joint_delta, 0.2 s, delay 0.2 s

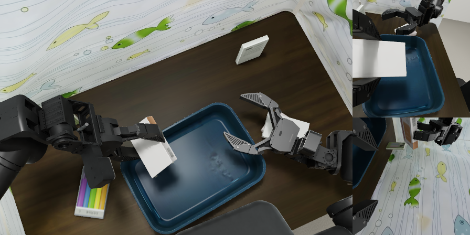R joints 12 -79 54 -113 -28 -49 -19, 333 -175 138, 74 67 -5, 68 -73 6, 99. L joints -74 53 -78 -105 4 -41 -64, 319 38 184, -21 -63 -75, -9 78 -62, 76. Camera 161 37 1032, 23 -9 -97, -37 -93 0

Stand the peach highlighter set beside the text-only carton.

R487504500517504470597499 L566489557524355407685490
